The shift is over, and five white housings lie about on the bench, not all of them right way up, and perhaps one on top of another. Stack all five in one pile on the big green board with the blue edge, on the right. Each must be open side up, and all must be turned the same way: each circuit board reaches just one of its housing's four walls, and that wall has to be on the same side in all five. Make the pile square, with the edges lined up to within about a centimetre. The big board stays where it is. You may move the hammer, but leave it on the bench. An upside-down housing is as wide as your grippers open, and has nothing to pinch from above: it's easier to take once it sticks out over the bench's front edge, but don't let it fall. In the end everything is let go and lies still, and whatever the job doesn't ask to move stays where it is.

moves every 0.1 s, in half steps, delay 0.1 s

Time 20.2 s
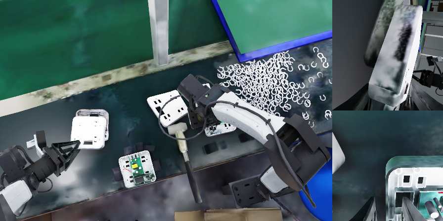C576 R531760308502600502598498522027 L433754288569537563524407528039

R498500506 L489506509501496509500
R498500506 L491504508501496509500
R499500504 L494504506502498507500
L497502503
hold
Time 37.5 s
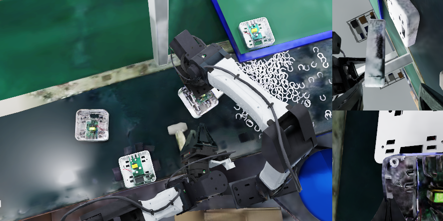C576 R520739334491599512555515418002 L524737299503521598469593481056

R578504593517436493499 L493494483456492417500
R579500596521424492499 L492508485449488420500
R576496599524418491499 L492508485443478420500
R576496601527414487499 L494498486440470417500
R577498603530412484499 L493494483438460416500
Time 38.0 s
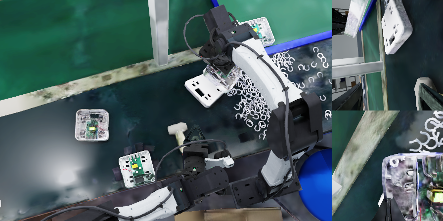C576 R539739352490598519581519445002 L523738297510544589515588455056

R581500604531412482499 L485498481435452419500
R581502604532410476499 L480502477431444424500
R580504608535410473499 L476504476430436428500
R573518602535408467499 L475502473430428435500
R568528598536408465499 L473506473430422441500
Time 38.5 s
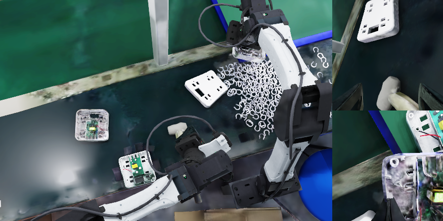C576 R559740370491595530599512491002 L521738295511570571565548442056

R542534574529430473499 L471514470429416451500
R519532554522454484499 L466532469428412461500
R500518535517472493499 L463542465428408469500
R494514521509484497499 L457540462430404476500
R493516515506490500499 L457530462433398481500
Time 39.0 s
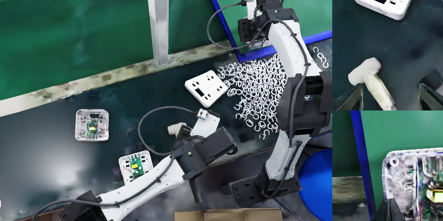C576 R566744379493592537598500520002 L520739294506589545597506475056

R495514511504494501499 L457524462435394488500
R495516509 L449524461447416496500
R495516509 L440528458459438504500
R496514507 L443524460470462508500
R496510505 L460516467481478509500
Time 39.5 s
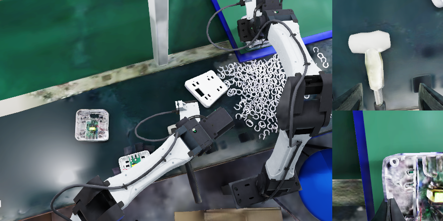C576 R565745380492592538598500522002 L515743291499598522598497521056

R497504501 L474504477487488507500
L478498483490492505500
L479498485492494506500
L479498485492496506500
L483498488494496505500
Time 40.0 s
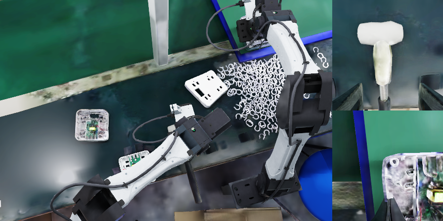C576 R565746381491592539597500523002 L514744290497598518597498525056

L485496493
L491496495
L496494499
L500494500
L502492501
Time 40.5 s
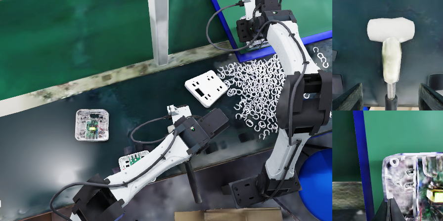C576 R565746381491592539597500523002 L512744289495599516596501526056

L502494501
L502494501
L502494501
L503494503
L503496503
hold
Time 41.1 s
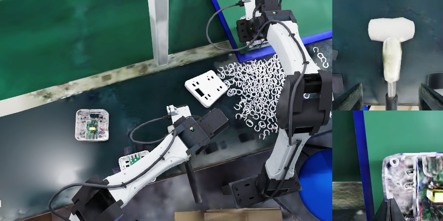C576 R565746381491592539597500523002 L512743288495599516596500526056

hold
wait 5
R501506498 L503518503500500500488
R503512499501498498499 L505534506500502500488
R503518499 L503564505500502500493
R503516505 L499590502
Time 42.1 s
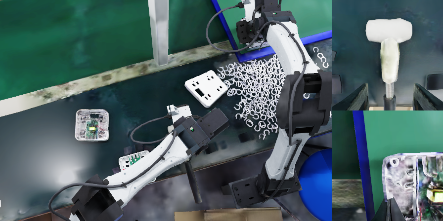C576 R565748379491593537597500523002 L512745289496598517596499526045

R501508509 L497590501
R501502511 L503574505
R501500511 L505560506
R501500509 L501558503
R501500509 L496550499496500505500
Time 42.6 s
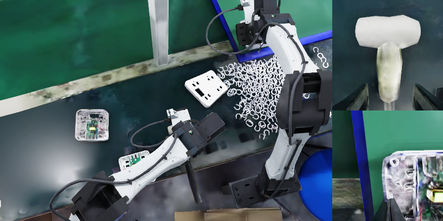C576 R565749379491592537597500523002 L513754289498598518596497527045

R500498508 L492546498496500507500
R500500506 L491544495495500509500
L489544495493502508500
L488544492493502510500
L488544492493502510500
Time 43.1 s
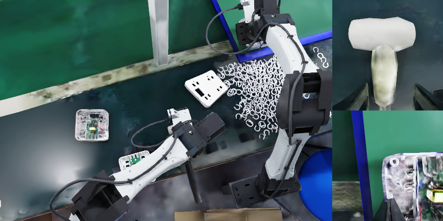C576 R565749380491592539597500524002 L513755290499598519596496526045

L488540492493500508500
L489526495496500507500
L496508499
hold
L501496503
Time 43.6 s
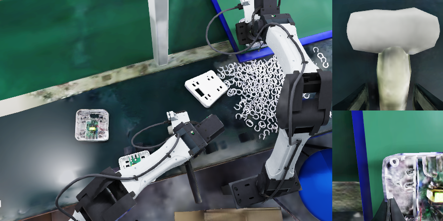C576 R565749380491592539597500524002 L512760289495599516596501527045

L501496503
L503496503
L503496503
L501496503
L503496503
L503496503
L503496503
L501496503
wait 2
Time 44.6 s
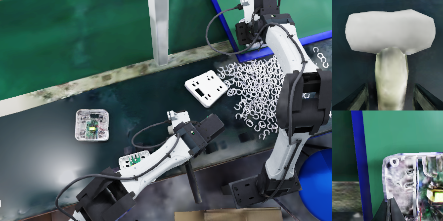C576 R565749380491592539597500524002 L512760289495599516596500527045

hold
R500498500500500500525 L499500502500500500460
R500498500500500500525 L500500500500500500460
R500498500500500500518 L500500500500500500476
L498500499500500500478
L498500499500500500478
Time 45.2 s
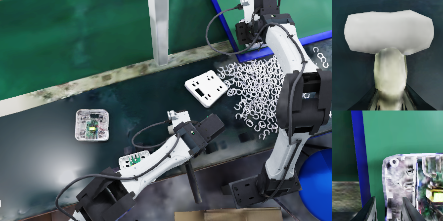C576 R565749380491592539597500524026 L512760289496599517596500526023

L498500499500500500478
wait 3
R498466499
R499434497
R471418458 L496466499
R445420412 L494434498
R418442364 L448408499
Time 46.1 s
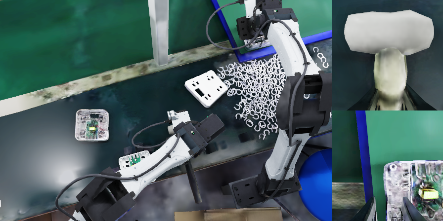C576 R563741378492592539597499524026 L511759289494599515596502526023

R404458349 L408388501
R410484351497504501500 L360396501
R418502358499506502500 L335408497504500495490
R421508363502510501500 L335436497504502493490
R420504366504510501500 L348462497504506493490
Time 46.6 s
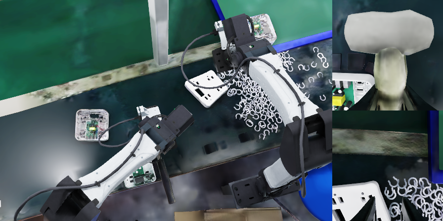C576 R541739347489593535595499530026 L483746288491599513595505530023

R418500372508512502500 L356474499507510492490
R421500375508514502500 L358476504507510490490
R426506375508516502500 L360472507510512488490
R428508373506518502500 L359472511512512489490
R433510372504520501500 L359476509511514491490
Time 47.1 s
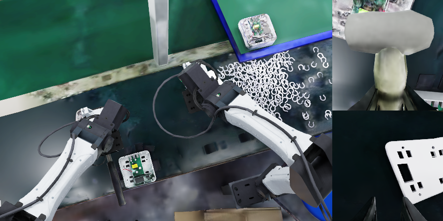C576 R520740319488592536594499534026 L447745286491599511594505533023

R437510372504520501500 L357480508511516491490
R441514373504522499500 L359488511511518493490
R440518375503522499500 L358494513511518493490
R437518380503522497500 L372516515513520493490
R432512383504520499500 L386536517512520495490
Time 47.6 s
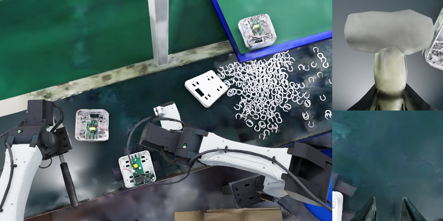C576 R501743290487593536594499535026 L413746284493599510593503536023

R444506403506520500500 L435544520512522495490
R457506422506520500500 L477544526512520495490
R488502463507518498500 L505522533514518496490
R507500492508516496500 L512502535516512495490
R520498510508512496500 L510492535516508496490
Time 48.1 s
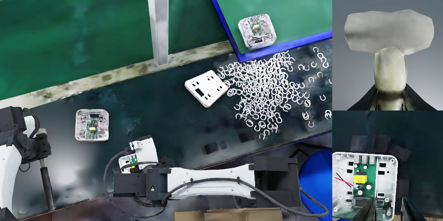C576 R489745272487592536595502531026 L403754283494599510595503530023

R519498514508508494500 L510492528514504496490
R515498513508506496500 L511492524512504495490
R515498511508506496500 L512492523512504495490
R512498510506504495500 L511492520509502497490
R510500507 L508494515507502498490
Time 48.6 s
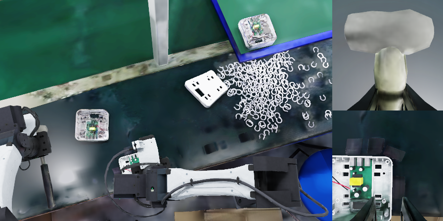C576 R491744274489592539596500527026 L404754285495599514596501528023

R507500504 L503494509
L500494506
L499494504
L499494502
L497494501
L497496501
L497496501
L499496502
L497496501
L497496501
L497496501
L497496501
hold
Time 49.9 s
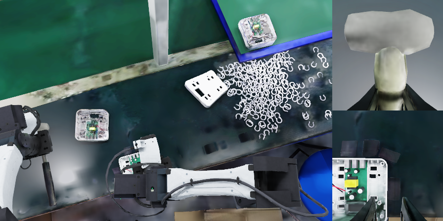C576 R491744274491591540596498527026 L405754286496599515596499527023

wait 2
R498518499 L499508502
R497534497 L499518502
R497558497 L499528502
R497578497 L501538498
R495574496 L502544492
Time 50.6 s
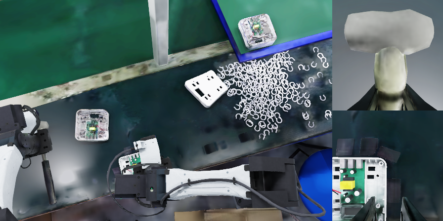C576 R492749274492591540596497527026 L404754288496598518596499527023

R490558497 L504546489494500498490
R486538498500500506500 L503540490494500498490
R486528498500500506500 L503534490494500498490
R490520497 L501530490492500498490
R497516497 L504528489492500498490
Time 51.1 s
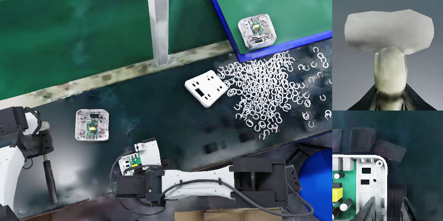C576 R491758274491591540596497527026 L404756288495598519596499527023

R499510497 L504530487492500498490
R501510498 L504528489492500498490
R503510497 L504524489492500498490
R503510497 L502514492
R503508499 L501506496
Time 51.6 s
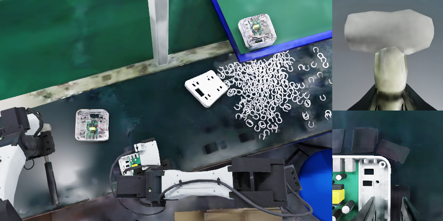C576 R491759274491591540596498527026 L405760287496599516596499527023

R502506501
R500502500
hold
hold
hold
R500500500500500500474 L500500500500500500534
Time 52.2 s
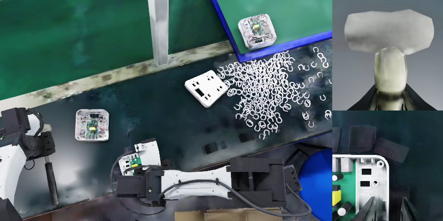C576 R491759274491591540596498526026 L405760287496599516596499527023

R500500500500500500474 L501500498500500500534
R500500500500500500491 L501500498500500500528
L501500496
L502500494
L502500494
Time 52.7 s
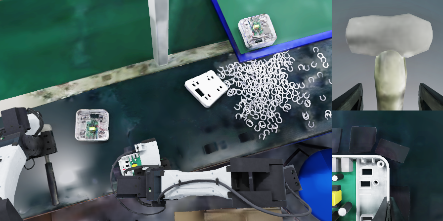C576 R491759274491591540597498526002 L404760287496598517596499527056

L502500494
L502500494
L502500494
R504468501 L502470494497504501500
R504436501 L504440495499508504500
R532408537 L524420491506534521500
R560388571 L545412491516562536500
R587394606500500506499 L577434474518582550500
R603422620 L589464456516586555500
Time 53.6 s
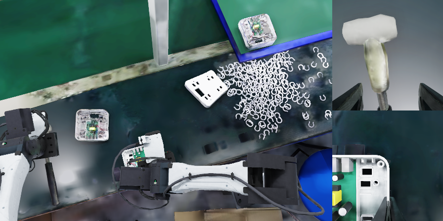C576 R496749281492591540597498524002 L411749286491597524599507508056

R609456615498492499499 L596486452520584558500
R604472612496486499499 L598488461528580559500
R591472612497484503499 L601488472537574557500
R581466617500482508499 L601486477542566553500
R575464617503480511499 L601486479546558548500
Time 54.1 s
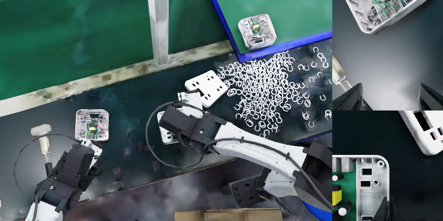C576 R523743307499592538598494518002 L437747274483588545578540451056

R574466619503478511499 L603484479550552543500
R574466621505476512499 L611482478556548536500
R571462624507476513499 L622484477561548533500
R565456635510476514499 L632482472565548528500
R561454642512476514499 L641478470567546521500
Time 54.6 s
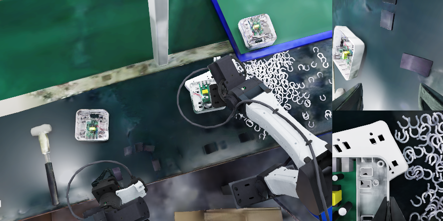C576 R548741332499594534599496517002 L465749262492567574524573436056

R564454645513478512499 L651474471568546510500
R568456645514478510499 L666470472566546502500
R572456646514480510499 L654472476560540495500
R576458641512480510499 L638474480554534494500
R579462637510482509499 L610476488545526491500
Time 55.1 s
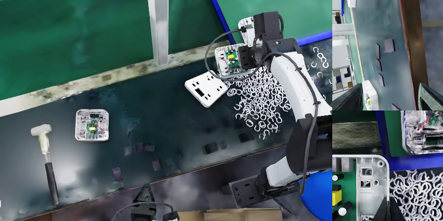C576 R567738357496594535598497518002 L490751255512543589496590457056

R580466634508482509499 L595480492539522489500
R579484625508484509499 L576484496533518489500
R575500617506486508499 L561494498528514492500
R542514576506486508499 L552498499526512491500
R512516541506488508499 L547500502523512488500
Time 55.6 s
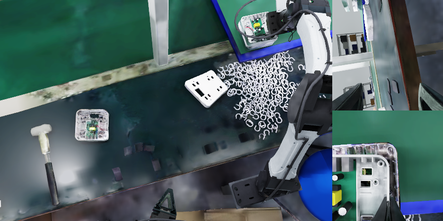C576 R588739383495593536598497520002 L505753253527527592488596475056

R488502513506488508499 L534504506516508488500
R479486514508490509499 L526504510512504487500
R480484517510492507499 L520494508507500483500
R481484515510492507499 L514492509505498485500
R481484515510492507499 L510488507502498486500
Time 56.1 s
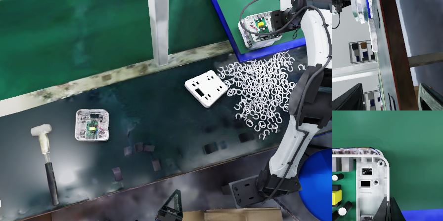C576 R590742385494594535598498522002 L510757253534519592487598484056

R483484516510492507499 L506490506502498488500
R485482516508494507499 L505496506500498492500
R488484513507496504499 L503498505500498492500
R493486510506498502499 L501500504
R497486510
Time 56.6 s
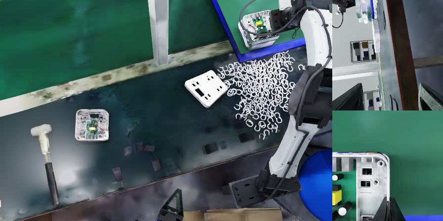C576 R588742386490593536597501525002 L510756253534517592491598485056

R500488506
R503488505
R503490503
R503490503
R502494501
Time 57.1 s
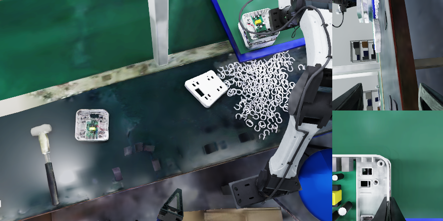C576 R588741387490592538597500525002 L511756254534517592493599485056

R502494501
R503496499
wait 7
R503506499
R503512499
R504518499
R504524499
R503526497
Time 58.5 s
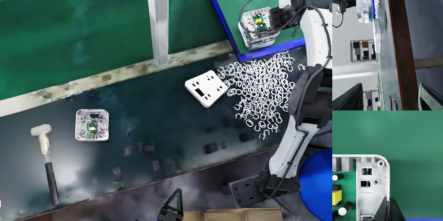C576 R588741387490592539597500525002 L511756254534517592493599485056

R504522495
R503518497
R503514497
R503514497
R503516497
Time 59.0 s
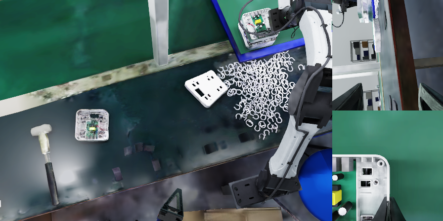C576 R588742387490592539597500525002 L510756254534517592493599485056

R503512497
R501508498
R501506498
R501504498
hold
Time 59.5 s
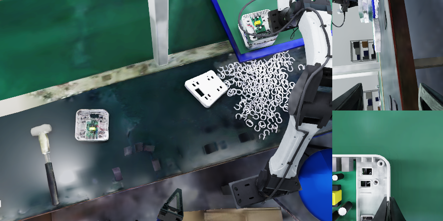C576 R588744387490592538597500525002 L510756254534517592493599485056

hold
hold
R499500502500500500525
R500500500500500500525
R500500500500500500518
hold
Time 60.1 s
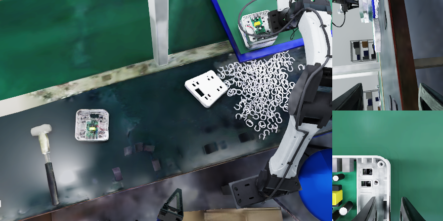C576 R588744387490592538597500525025 L510756254534517592493599485056

hold
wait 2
R498466499499498502500
R497434497499496502500
R456418467501480503500
R414422434503464503500
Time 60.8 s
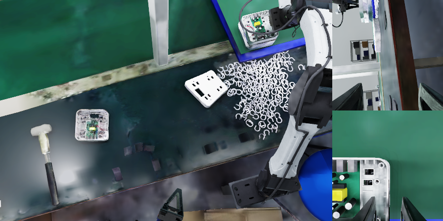C576 R588737388490591540596499527026 L510756254534517592493599485056

R376456395499454504500
R349476386500450506500
R345498392502452507500
R353510400504456508500
R356514410506460506500
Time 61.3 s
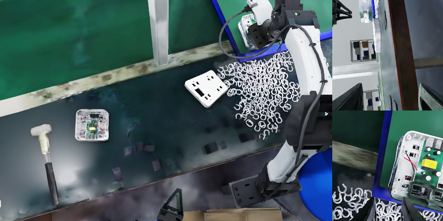C576 R561732366478591534584500554026 L510756254534517592493599485056

R356510416508460507500
R353508421510462509500
R352508425507464511500
R351510427505466510500
R348512430505466510500
